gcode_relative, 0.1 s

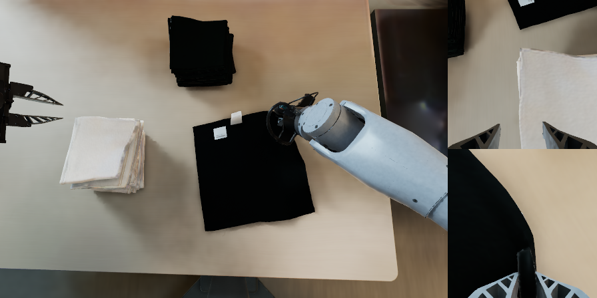R 537 -154 21, 41 19 -89, 81 -53 26, 9. L 480 359 223, 14 -59 -80, -98 5 -21, 26. Camera 304 -5 693, 20 3 -98, 1 -100 -3

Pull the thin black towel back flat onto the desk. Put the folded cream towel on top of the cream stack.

T1 G91 G1 X0.9 Y0.0 Z0.3 A-0.1 B-0.1 C-0.5 S0.0
T2 G91 G1 X-0.3 Y0.8 Z1.4
